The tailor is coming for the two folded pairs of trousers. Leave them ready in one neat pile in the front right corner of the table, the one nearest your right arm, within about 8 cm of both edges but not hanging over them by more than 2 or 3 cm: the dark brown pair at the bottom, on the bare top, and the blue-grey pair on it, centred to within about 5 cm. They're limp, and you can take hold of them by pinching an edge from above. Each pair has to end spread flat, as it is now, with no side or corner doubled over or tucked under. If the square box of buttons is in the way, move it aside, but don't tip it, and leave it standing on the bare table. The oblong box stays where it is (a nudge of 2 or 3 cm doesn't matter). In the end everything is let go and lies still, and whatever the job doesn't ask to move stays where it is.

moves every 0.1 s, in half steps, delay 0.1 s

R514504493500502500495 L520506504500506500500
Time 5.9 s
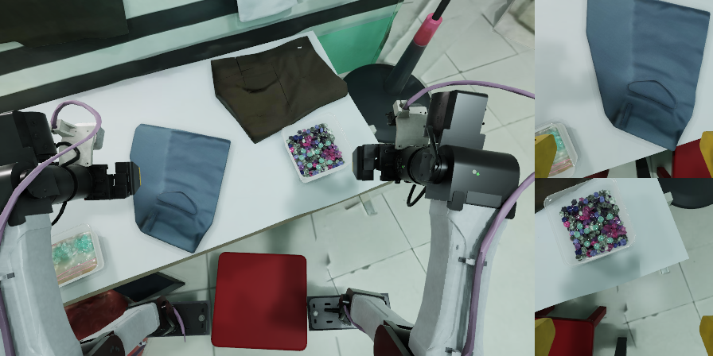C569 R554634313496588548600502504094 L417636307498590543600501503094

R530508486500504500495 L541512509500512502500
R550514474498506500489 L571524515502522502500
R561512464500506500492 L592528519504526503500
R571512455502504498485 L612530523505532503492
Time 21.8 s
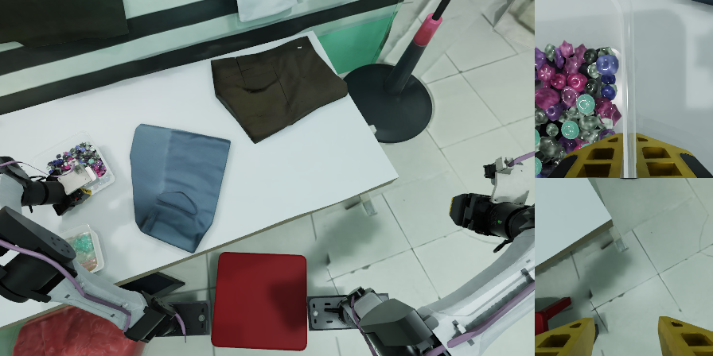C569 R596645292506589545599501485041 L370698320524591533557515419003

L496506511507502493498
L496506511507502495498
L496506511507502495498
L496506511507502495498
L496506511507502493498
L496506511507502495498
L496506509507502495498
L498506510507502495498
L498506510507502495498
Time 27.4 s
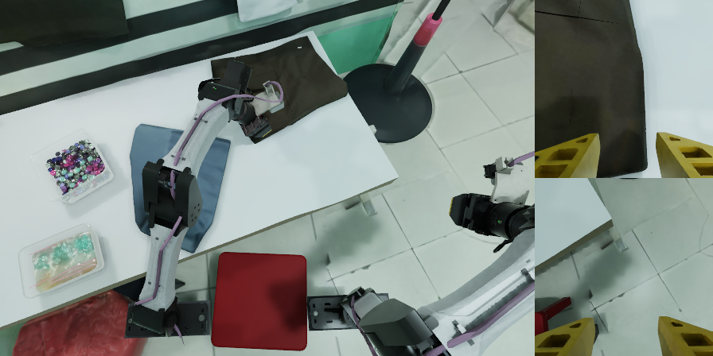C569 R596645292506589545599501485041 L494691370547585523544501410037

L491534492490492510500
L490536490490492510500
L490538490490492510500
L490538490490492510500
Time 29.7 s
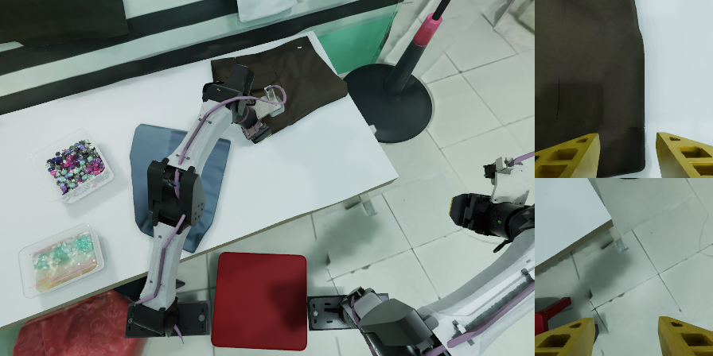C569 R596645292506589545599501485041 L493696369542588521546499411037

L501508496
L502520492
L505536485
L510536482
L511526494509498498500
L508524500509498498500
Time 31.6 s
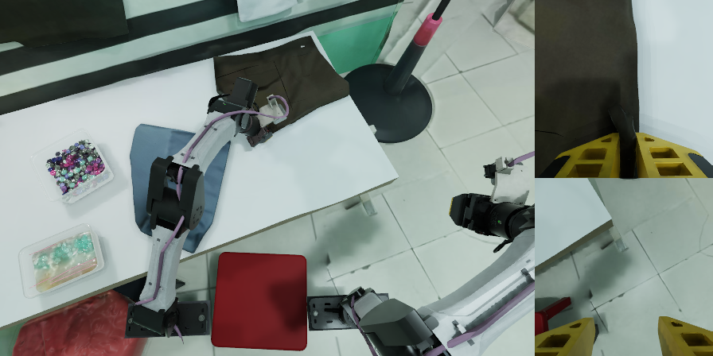C569 R596645292506589545599501485041 L496704369545586526547502412009

L488544477490500508491
L488544477490500508491
L486544477490500508491
L486542477490500508491
L486542477488500508491
L486542477488500508491
L486542477488500508491
L486542477490500508491
L488542477488500508491
L488532479488500508491
L492522480488500508491
L494506478488502508491
L499492477491502506491
L505480464491502506491
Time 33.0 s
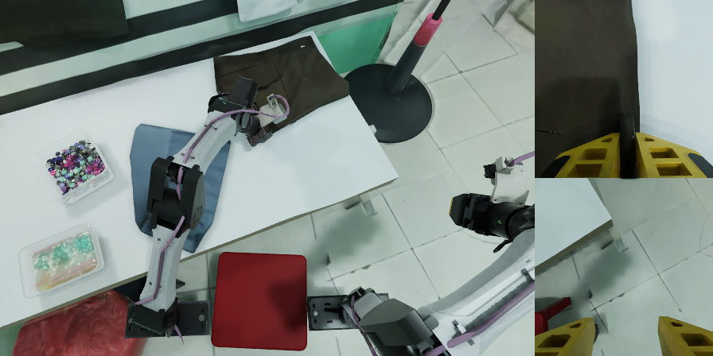C569 R596645292506589545599501485041 L496703369544587525547501412009

L512468453491502504491
L521460429493504503491
L528452404493508503491
L535452379496512501491
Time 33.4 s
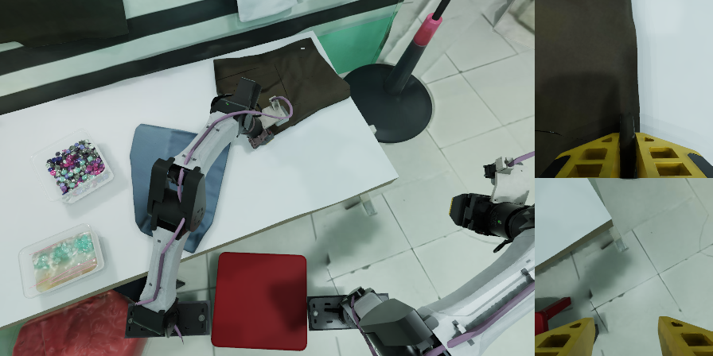C569 R596645292506589545599501485041 L497703362541589521547499412009

L540452376500514498491
L539456373505516495491
L535456379507518493491
L530458386510518492491
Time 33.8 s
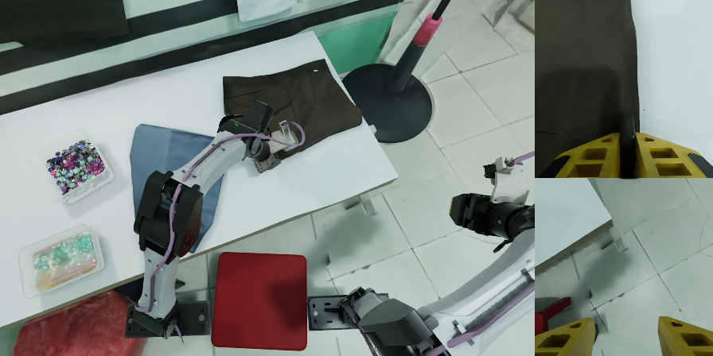C569 R596645292506589545599501485041 L502702339540591513540496409009

L526460393512516490491
L519466406512514490491
L515470415512512490491
L511480435512510490491
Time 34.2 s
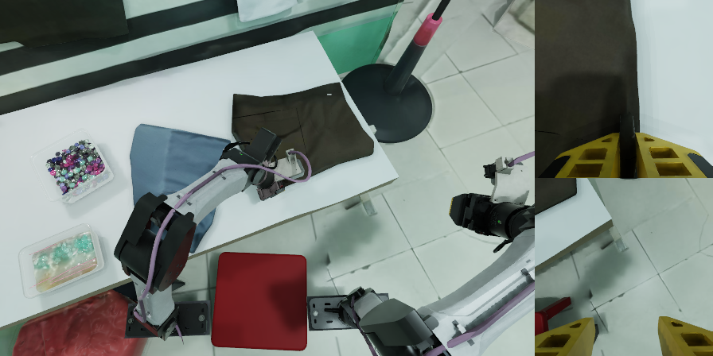C569 R596645292506589545599501485041 L504701321541591510533496406009

L507488446510506490491
L506494462510504490491
L504500472508504491491
L503502478506504493491
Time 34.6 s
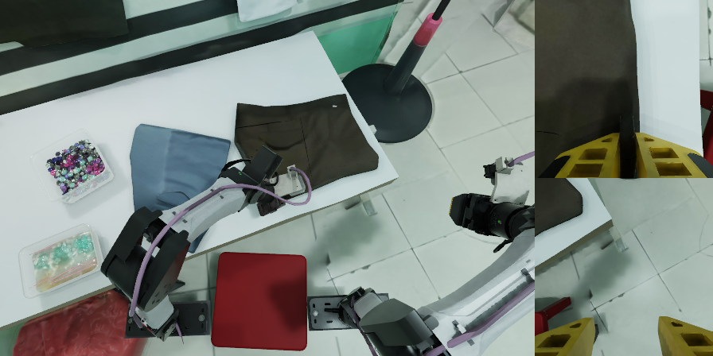C569 R596645292506589545599501485041 L505702314543589512531498405009

L500504480503504496491
L500500480
L500498482
L498496481
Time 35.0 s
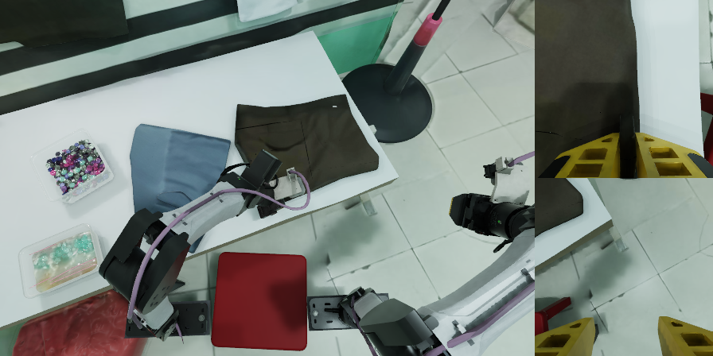C569 R596645292506589545599501485041 L505703314544588514531499405009

L498496481
L498496481
L498496481
L498496481
L498496481
L499496485
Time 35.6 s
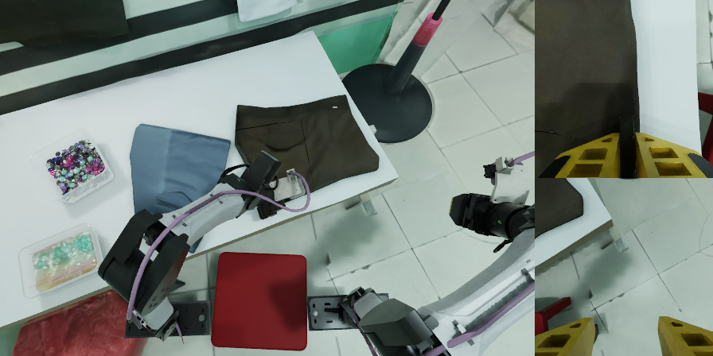C569 R596645292506589545599501485041 L505703313545588514531499405009

L500496492
L499496496
L499496496
L499496496
L499496496
L498496498
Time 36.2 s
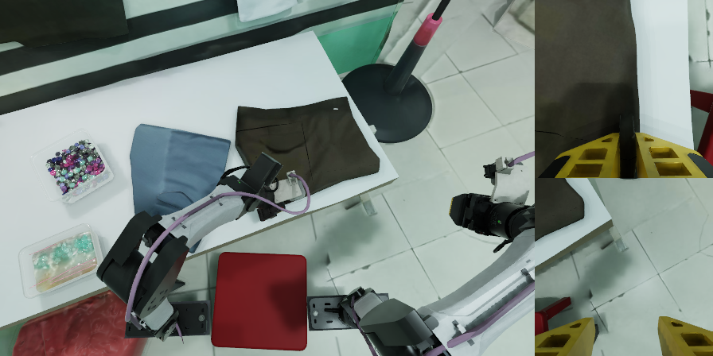C569 R596645292506589545599501485041 L505703312545589513530499405009

L498498498
hold
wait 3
L500496500500500498508
L500496500
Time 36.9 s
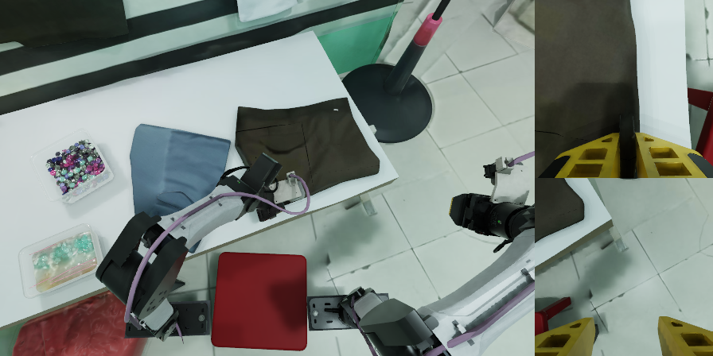C569 R596645292506589545599501485041 L505703312544589513530499405009

L500492500500500498514
L502488502500500498508
R480506510502494500500 L499476504502498498514
R461512521504488501500 L498464508502496498509
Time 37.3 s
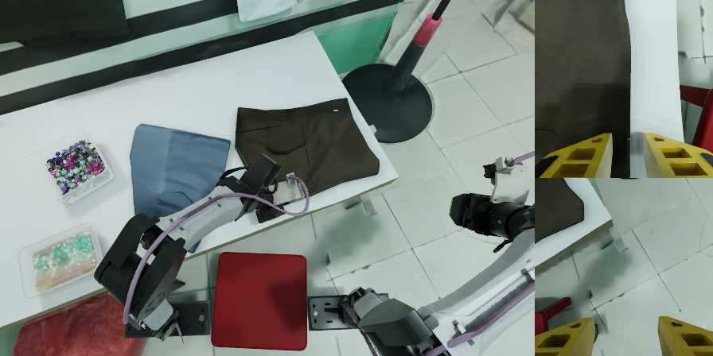C569 R596645292506589545599501485041 L504703310544589511529497404022

R432520535506480501500 L493442507505494497513
R409522546510476502500 L488426508505492497508
R388524558512470500500 L468410508507482495507
R378528567514468501500 L449402508507474497500
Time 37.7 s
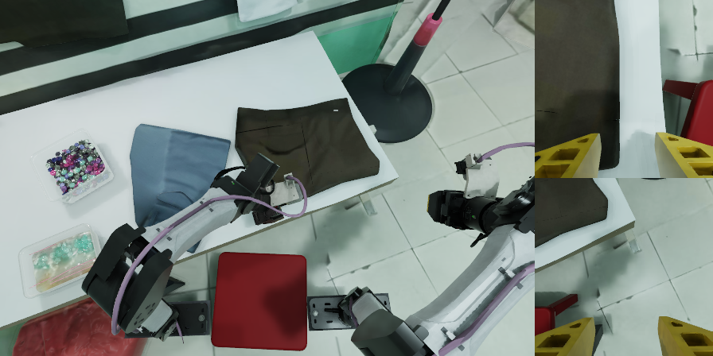C569 R582650298498589546600503499041 L502694307545589511529498404037

R370530575516466503500 L416408501504460499500
R371532580518468504500 L384424498502446500500
R372532584518470504500 L355444492497434504500
R372532588520470502500 L341454489497428505500
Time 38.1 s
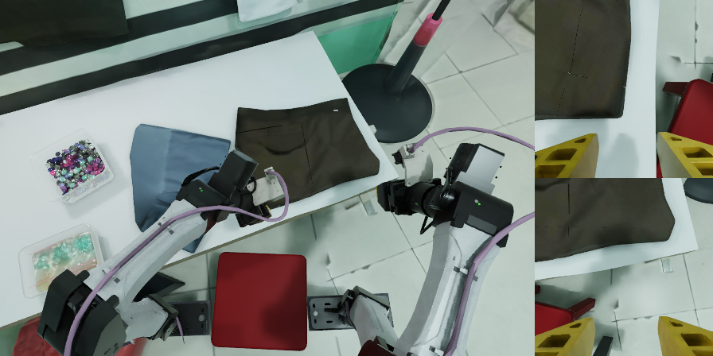C569 R557657308482586548597506525041 L488679304545586522545499411038

R371530590520470502500 L335456490497422505500
R372532594520472502500 L331456487497420505500
R372536596520472502500 L329458485497420505500
R368536597520470502500 L328458481495422505500
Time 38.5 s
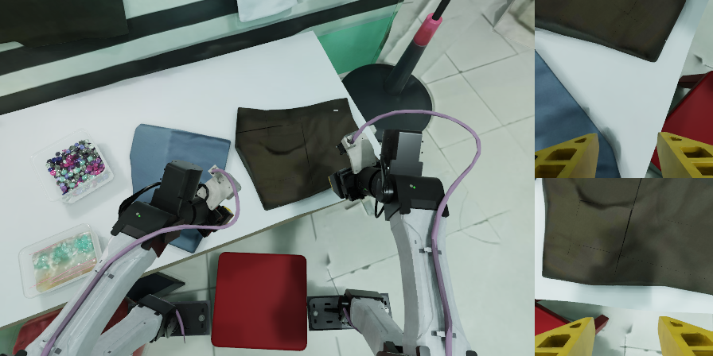C569 R534663320470583547588506546041 L462669301535586538574500433038

R366534597522468504500 L327460476493424505500
R363532598524468505500 L330460475493424505500
R359526599525466507500 L333450476495428505500
R354514605527464508500 L337440477499432504500
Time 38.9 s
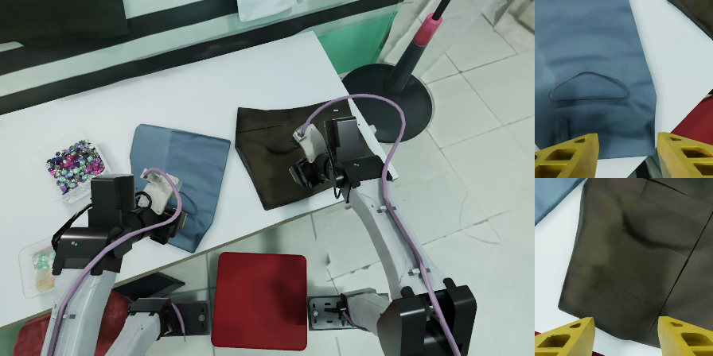C569 R512674330460582541577506564041 L435663296516587546595499469038

R349506608529462510500 L337436477501436504500
R344506602529460510500 L340438475502438502500
R344512594526456512500 L343442478500440502500
R341516588524454511500 L343444478500440500500
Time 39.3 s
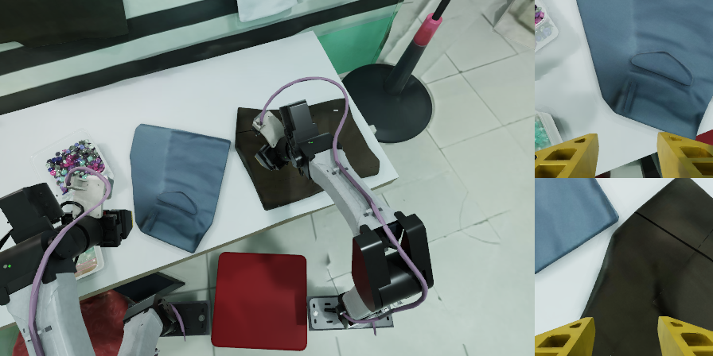C569 R489679345449577538563503578041 L408654291497587549600499508038

R344520584524454511500 L347446479502444500500
R345524578523454509500 L349446479502444502500
R353528570521456508500 L369452483502452502500
R363534561517460508500 L382458486502456502500
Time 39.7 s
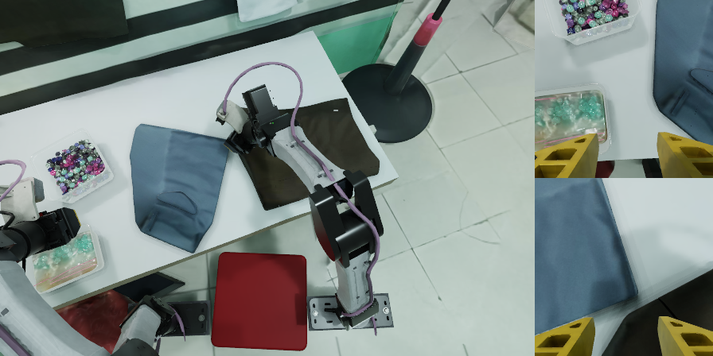C569 R465685360438572533544497590041 L386646287484587546593499536038

R387542544511466504500 L407470487502462502500
R406550532506472501500 L423476488502468502500
R429552516502480500500 L446484493499476504500
R445550509500486500500 L458488493499482504500
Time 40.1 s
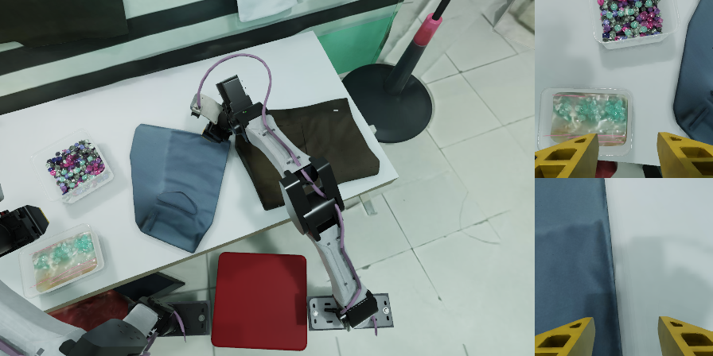C569 R449691369432568528532493594041 L377642286479587544588498547038

R464542499498490500500 L466492495499484504500
R472532498500492500500 L468494495499486504500
R478522496 L468492495499486506500
R483514494 L468492495499486506500
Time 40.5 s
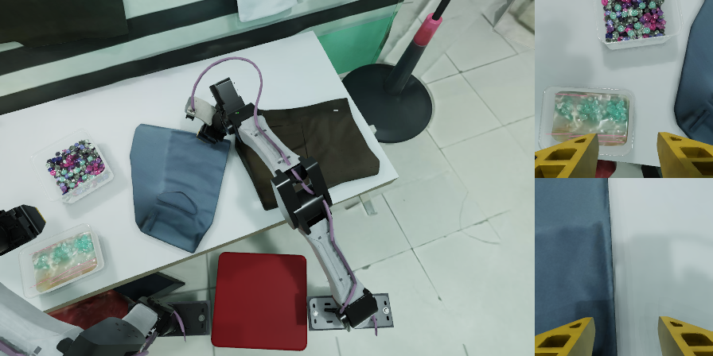C569 R446696369432569526530493595041 L377642285479587544588497548038

R483510494 L466492495499486506500
R485510493 L468492497499488506500
R485510493 L468492497499488506500
R485512493 L468492497499488506500
R485512493 L468492497499488506500
R485512493 L468492497499488506500
R485512493 L468492497499488506500
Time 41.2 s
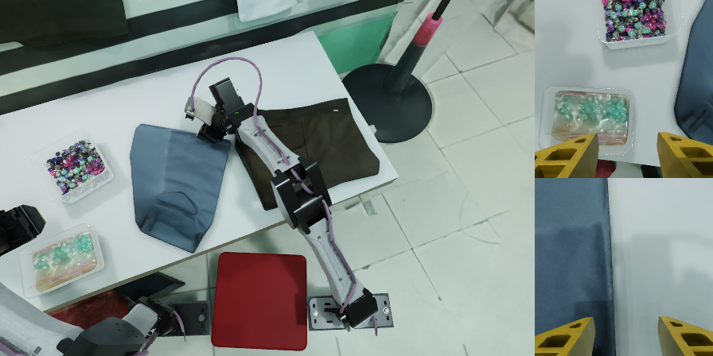C569 R446696370432568526530493595041 L376642285478587544587497549038

R485510493 L470494496499488506500
R485510493 L478496497499492504500
R489508496 L486496499501496504500
R490506498 L489496502
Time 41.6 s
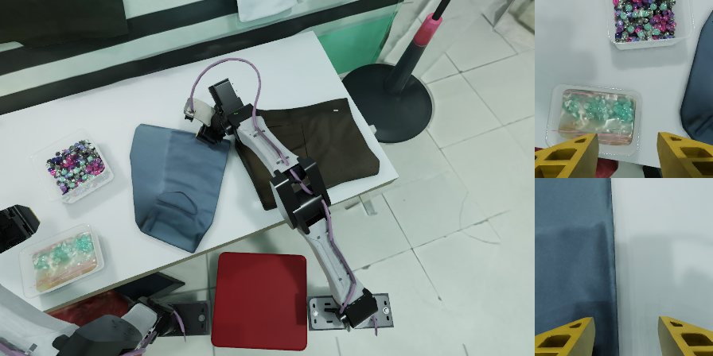C569 R445696369432569526529493595041 L374642285476588542586499552038

R490506498 L491496502
R490506498 L491496502
R491508496 L491496502
R493510496 L491496502
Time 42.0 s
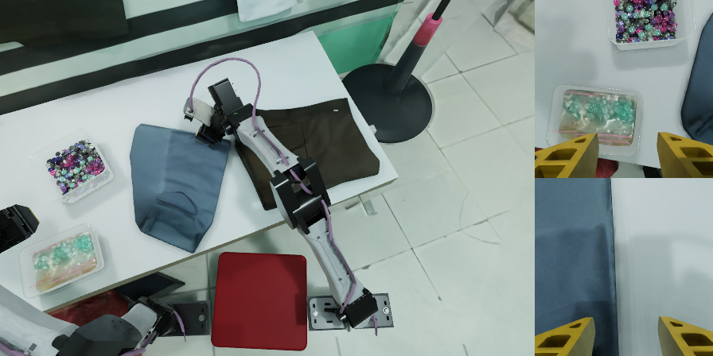C569 R445696369432568526529493595041 L373642285476587542585499552038

R493508496 L494496501
R493506496 L494498501
R495506497 L494498501
R494506499 L494498501
R494506499 L494498501
R494506499 L496498501
R495506497 L496498501
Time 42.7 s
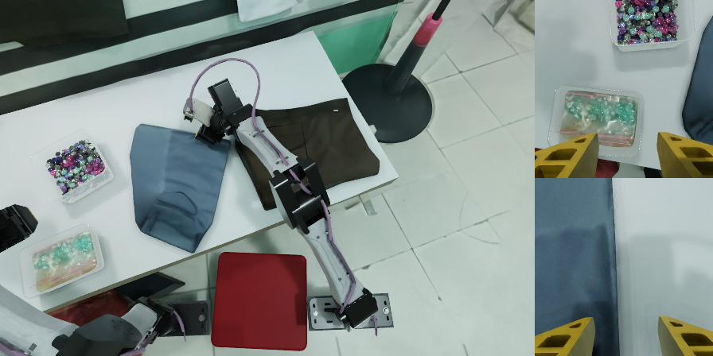C569 R445696369432568525528493596041 L373642285475587542585499552038

R495504497
R495504497
R495504497
R495516497
R495526495
R493544493
R494560489
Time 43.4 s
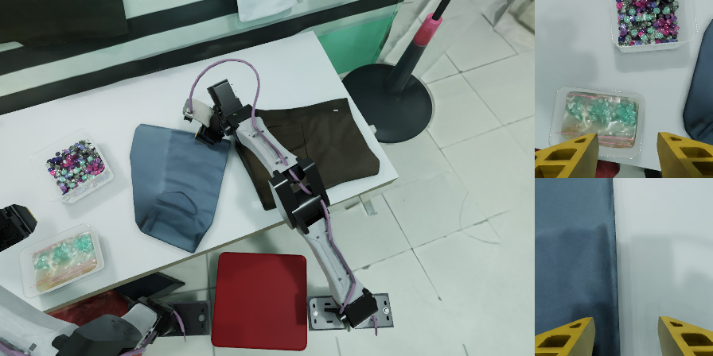C569 R444698369431568525528493596041 L372642285474587542585500552038

R494566491
R495566497
R499574494
R504586491495502493500
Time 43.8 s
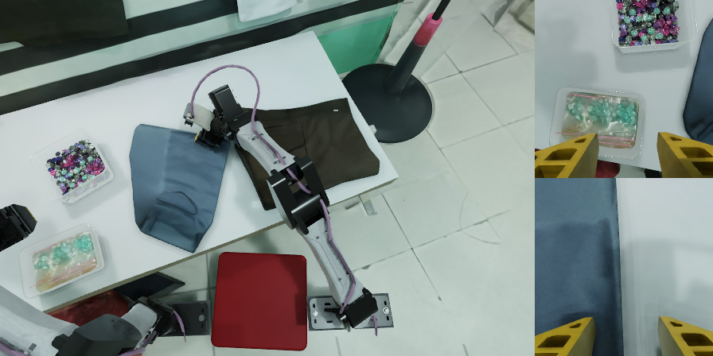C569 R443700369428564526527491596041 L372642285474587542585500552038

R509586488492504490490
R511586486488504487490
R516584483487506485494
R517584485487506485500
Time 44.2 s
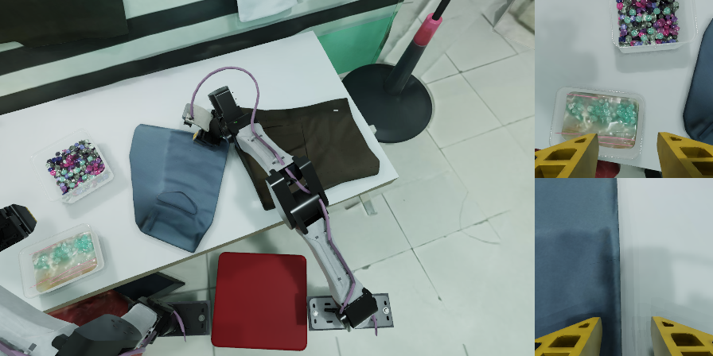C569 R441701369426562527526489596031 L372642285474587542585500552038

R518584483487506485500
R519582486487506485500
R520584484487506485469
R520584484487506485469
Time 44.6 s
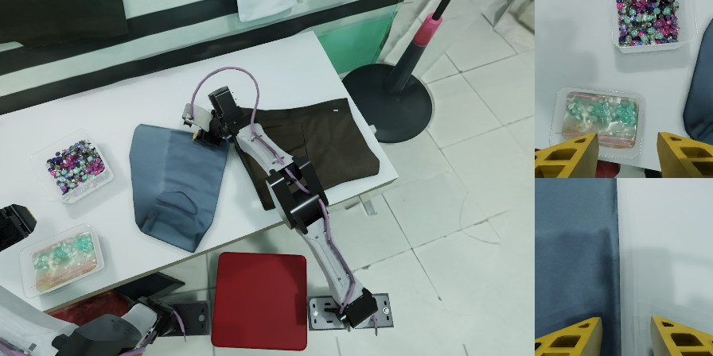C569 R440701369425562526525490596013 L372642285474587542585500552038

R523584488487508483487
R525582489487508483492
R525580489487508483492
R525580489487508483492
R525580489487508485492
R525580489487508485492
R525580489485508485492
R525580489485508485492
R525580489485508485492
R525580489485508485492
R525580489485508485492
R525580489485508485492
R525566489485510485492
R522554490485510485492
R522532490485512485492
R520512492485512485492
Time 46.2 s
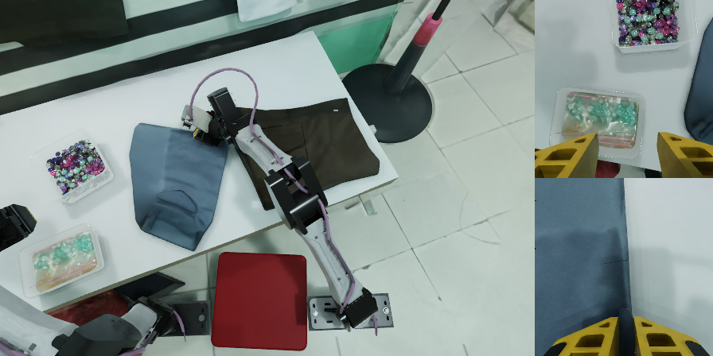C569 R440701369426562526525489596009 L372642285474587542585500552038

R520482492487516485492
R518454493488518487492
R522424492492522490492
R526392491495524493492
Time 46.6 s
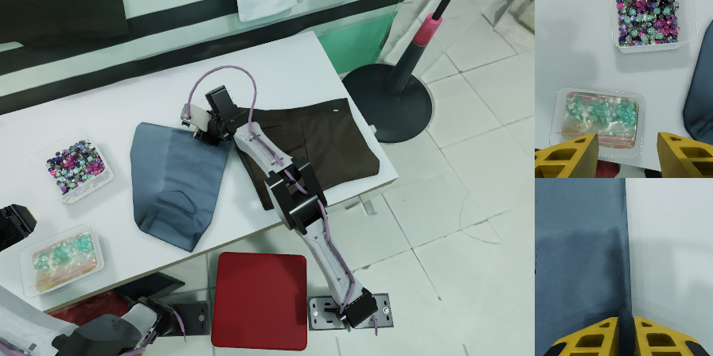C569 R442700368430567525528493596009 L372642285474587542585500552038

R533358488499528496492
R537332487504532499492
R546324483506538499492
R555322483510542500492
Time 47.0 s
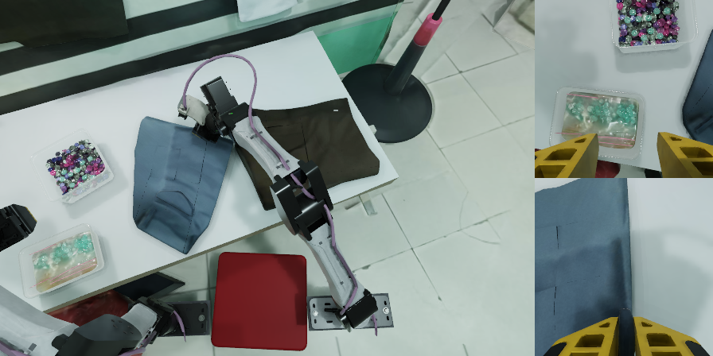C569 R445684365436570531538494592009 L372642285474587542585500552038

R565324481513546499492
R573324482515550499492
R586332479517556497492
R595342475517560497492
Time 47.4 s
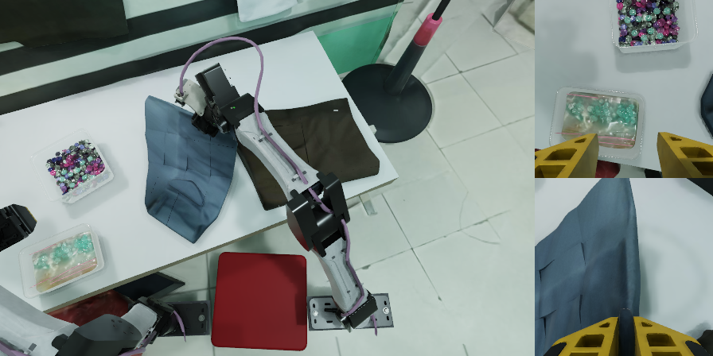C569 R453664360446572544555491583009 L372642285474587542585500552038

R614364473516566499492
R628382473516570499492
R645402479516572501492
R655410483516574503492
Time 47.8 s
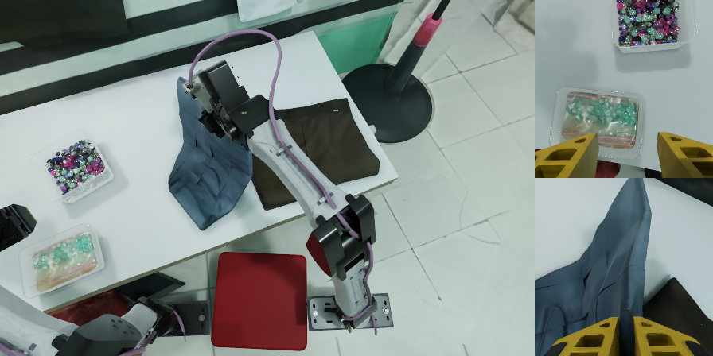C569 R468652354464574557574486565009 L372642285474587542585500552038

R663420491517570506492
R671424501519568506492
R676438508521562506492
R670448509522554504492
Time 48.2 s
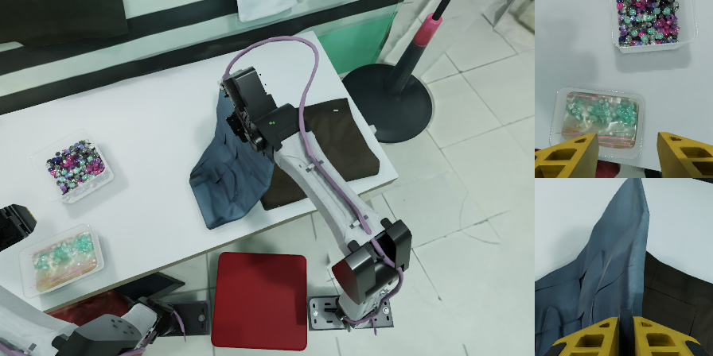C569 R491650351483575564590485542009 L372642285474587542585500552038

R661464511524546505492
R654474518525540505492
R645490520525532505492
R638498523527526506492
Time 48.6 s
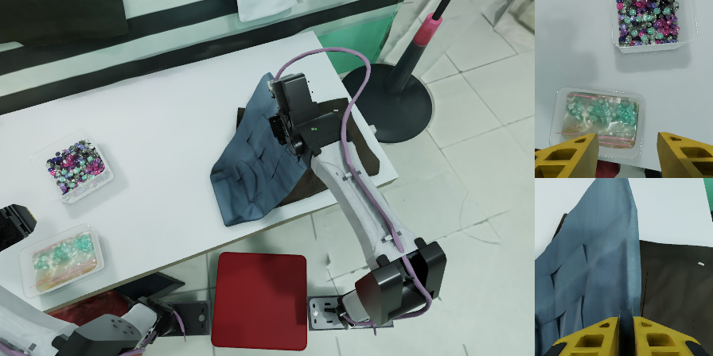C569 R516656350497577564596484523009 L372642285474587542585500552038

R628506524530520504492
R621508525530516502492
R613508527533512501492
R608506531535510501492
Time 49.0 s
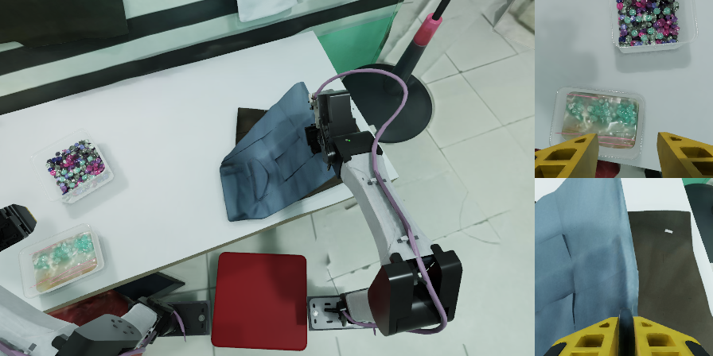C569 R535669349502578562598486515009 L372642285474587542585500552038

R600508529535508499492
R592510529533508499492
R580510529533506497492
R572512529531506496492
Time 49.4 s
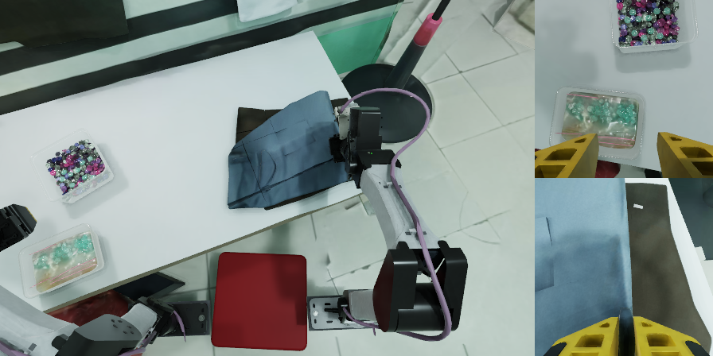C569 R549679348502576565598487512009 L372642285474587542585500552038

R562520527527504495492
R558528524522506494492
R549524520520506494492
R543514519520506494492
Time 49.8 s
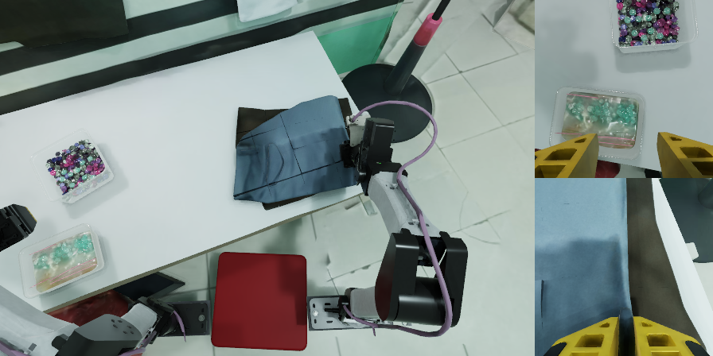C569 R555688349501574567599488512009 L372642285474587542585500552038

R537504518520506494492
R536502516516508493492
R530496512514508493492
R529490510511510494492
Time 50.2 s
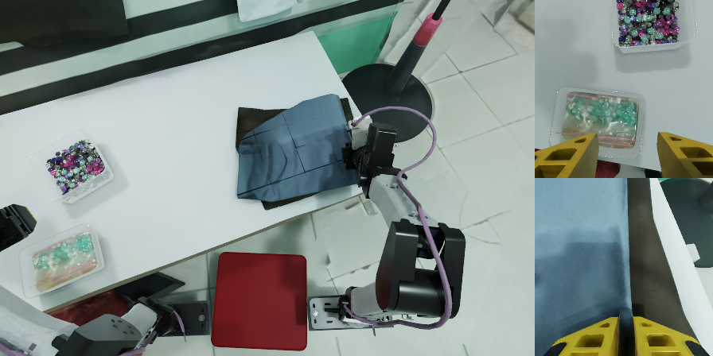C569 R557691350500571570598487513009 L372642285474587542585500552038

R527488506511510494492
R525490505509510496492
R526490503509510496492
R526490503509510496492
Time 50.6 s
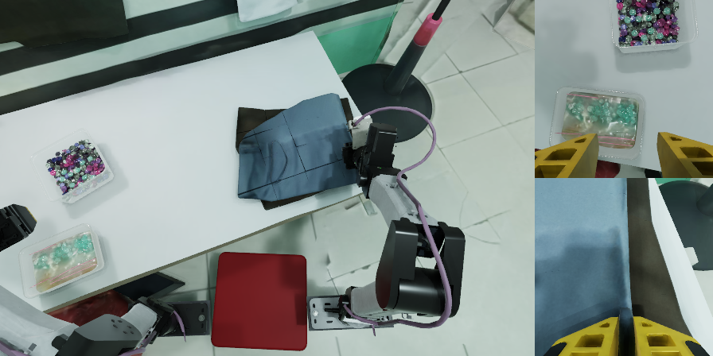C569 R557690351500571571598487513009 L372642285474587542585500552038

R526490503509510496492
R526490503509510496492
R526492503507510495492
R526492503507510495492
R524492503507510495492
R522492503507510495492
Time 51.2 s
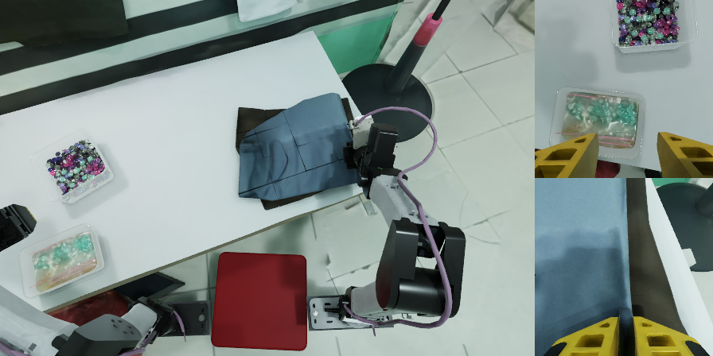C569 R558690351501570572598487512009 L372642285474587542585500552038

R520494500505510495492
R520494500505510495492
R520492500505510495492
R520492500505510495492
R520492500505510495492
R520494500505510495492
R520492500505510495492
R520492500505510495492
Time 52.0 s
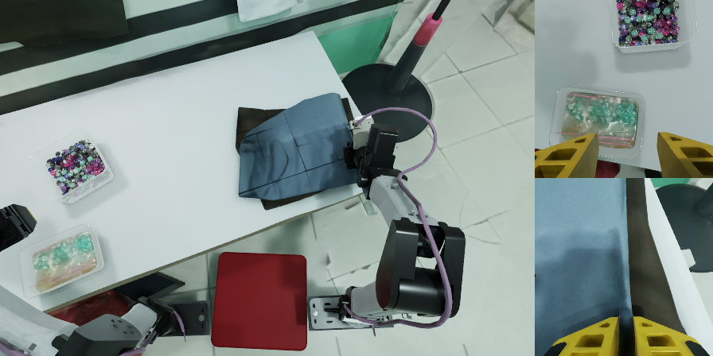C569 R558690351501569572598486512009 L372642285474587542585500552038

R520492500505510495492
R520492500505510495492
R520492500505510495492
R520492500505510495492
R520492500505510495492
R520492502503508496492
R516490501503508496492
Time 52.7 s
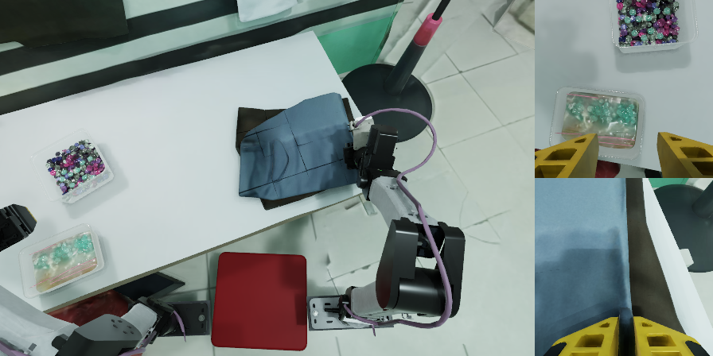C569 R559690351503569573598485511009 L372642285474587542585500552038

R512490502502506498492
R508490502
R505490503
R505490503
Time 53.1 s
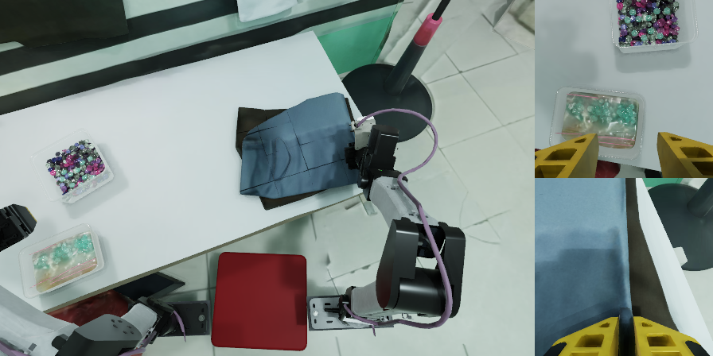C569 R559690351504569572598484509009 L372642285474587542585500552038

R505490503502504500509
R505488503
R506486501502504500514
R506484501502502500507
R502472500502500500514
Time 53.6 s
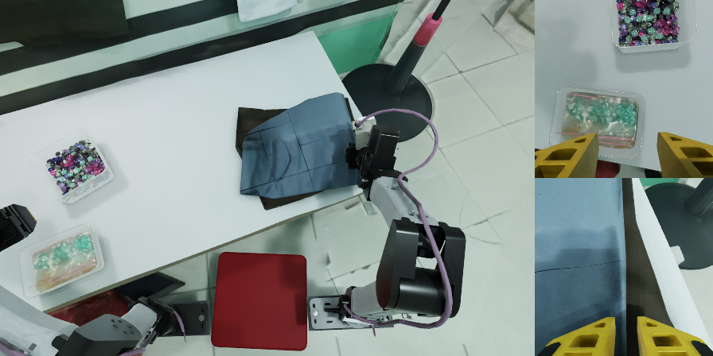C569 R561690351507569572598483507020 L372642285474587542585500552038

R492462500504496503508
R489442494504496503514
R490424490501496504508
R497408475499498506508
